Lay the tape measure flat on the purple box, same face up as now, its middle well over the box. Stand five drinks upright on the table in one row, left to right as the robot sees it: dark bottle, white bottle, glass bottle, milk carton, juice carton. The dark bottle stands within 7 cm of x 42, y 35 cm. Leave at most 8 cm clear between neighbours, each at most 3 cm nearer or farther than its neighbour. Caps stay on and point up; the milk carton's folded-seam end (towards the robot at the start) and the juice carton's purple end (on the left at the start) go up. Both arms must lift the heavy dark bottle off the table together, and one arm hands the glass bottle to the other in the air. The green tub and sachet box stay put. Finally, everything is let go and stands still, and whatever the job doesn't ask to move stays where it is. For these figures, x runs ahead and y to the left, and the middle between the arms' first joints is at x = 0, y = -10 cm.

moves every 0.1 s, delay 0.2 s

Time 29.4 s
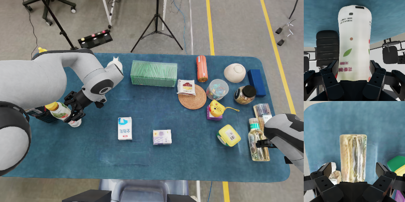C568 R626684267499600499400499505085e558545211 L397680301421538452548491413062e418569257

hold
hold
hold
L499487500
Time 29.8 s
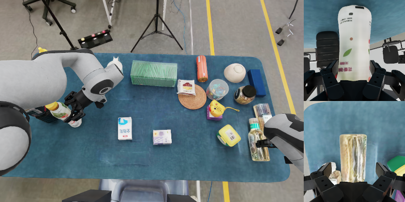C568 R626684267499600499400499505085e558545211 L397681301421538452548489413062e418569257

L499475501502499502490
L495466506505500506490
L490458510507500511490
L489464512508501512490
L488470513508501513490
L489471514507502512490
L490471514506503511490
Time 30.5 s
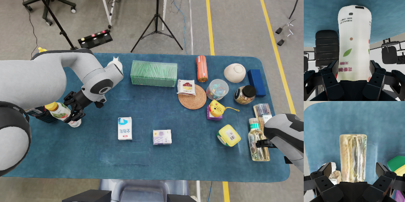C568 R626684267499600499400499505085e558545211 L397680300421538451550492414062e418569257

L491471514505503510490
L492471514505503509490
L491471514505503509490
L491471514505503509490
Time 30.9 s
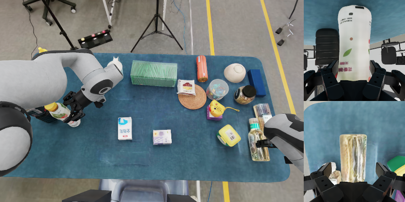C568 R626684267499600499400499505085e558545211 L396680300421537451550494414062e418569257

L491471514505503509490
L491471514505503509490
L491471514505503509490
L493473513504503508490
L496478509503502505490
L498485505502502503490
L498490502
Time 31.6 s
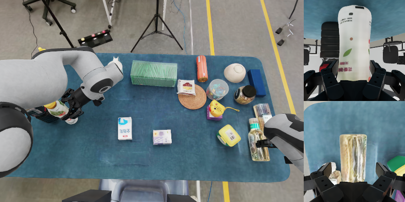C568 R626684267499600499400499505085e558545211 L395676303418534454549499413062e419569256

L497493500
L497494499
L497494499
L497494499
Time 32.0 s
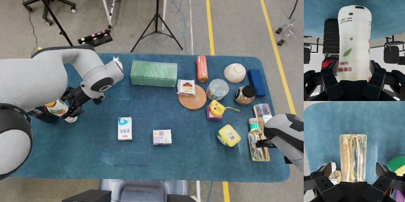C568 R626684267499600499400499504085e558545211 L395674304418534454549501413062e419568256

L497494500
L498495499
L498496499
L499497499
L499497499
L499497498
L499497498
L499497498
L499497498
L499497498
L499497498
L499498498
L499499498
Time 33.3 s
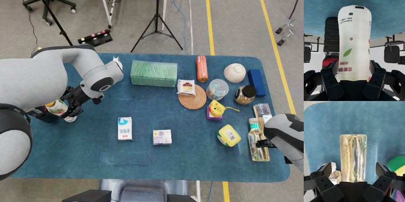C568 R626684267499600499400499504085e558545211 L395674304417533455548501412062e419568256

hold
hold
hold
hold
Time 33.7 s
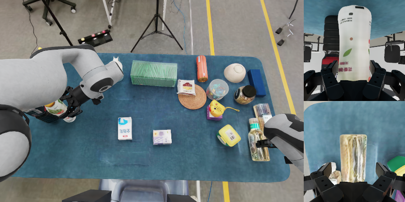C568 R626684267499600499400499504085e558545211 L394673304417533455548502412062e419567255

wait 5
R502511500 L499507504500500499490
R504522501 L498512505499500498490
R504534501 L497517505
R504543501 L498522505
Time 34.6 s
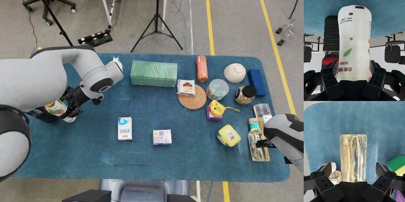C568 R626684266500600499400500504085e558545212 L394673304417533456548502412062e419567255

R504545501 L499525504
R504542502 L500527503
R505534504 L501525503
R506527507 L502522504
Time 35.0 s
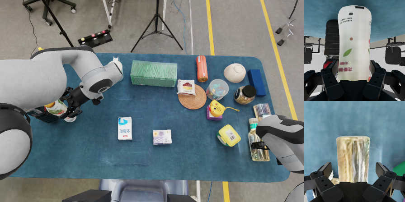C568 R626695265500600499400500505085e560549220 L393676304417534456547501412062e419568256

R506519508 L502518505
R506514508 L502515506
R505510508 L502513507
R504507507 L502512507
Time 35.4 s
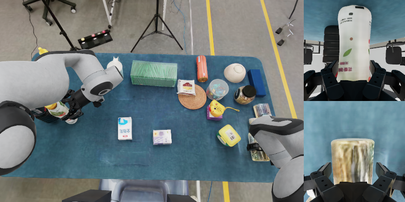C568 R626703265500600498400500505085e563553226 L393681303417534456547500412062e419570257

R504505507 L502511507
R504503507 L502511506
R504503507502499500460 L502511506499498500522
R504503507502499500460 L502511506499498500522
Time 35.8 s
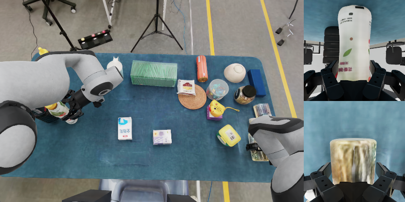C568 R626704265500600498400500505085e564554228 L393681304417534456547501411062e419571258

R504503506502500501460 L502511505499498500522
R503503506502500501460 L503511505499498500516
R503479507502500501460 L517504509
R503457508503500501460 L531497513
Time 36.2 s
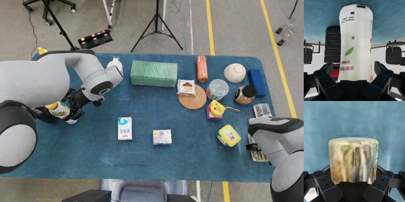C568 R626705265500600497400500504064e563554228 L393681305417534456547501412083e419571258

R489433518508494507460 L546492521
R472414528513489513490 L557491525498498497500
R452408538520483520490 L560480521499500490500
R440410542524478523490 L558470515499501483500
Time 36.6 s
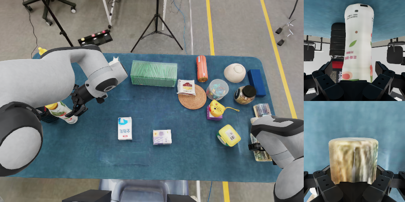C568 R626699266498600498400498502064e562551223 L399675309415532459545504411084e422571258

R431420542526476525490 L553454505501504473500
R426429542527476526490 L547437497502507467500e494438439
R422438542526475526490 L543429492505510462500e491429421
R421442542526475526490 L540427487506513461500
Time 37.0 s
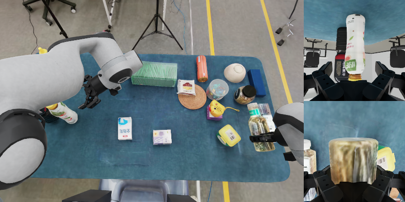C568 R611677277476596514404479479064e557543206 L417665315418544464540500409084e426567253

R417445543526475526490 L539434483507514461500
R414446544527475527490 L539443482507514462500
R408449543527476527490 L539455483507514463500
R405452542527476526490 L540462486507515463500
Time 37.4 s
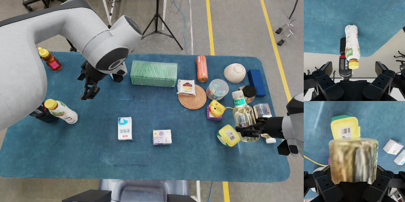C568 R587664287448582524421464451064e555541201 L431640315436573477527493404084e424549231

R403459539526477525490 L541470489507515464500
R402466537525478525490 L542473491508515464500
R401475534524479524490 L541480492508514464500
R401481532523480523490 L539484493508513465500
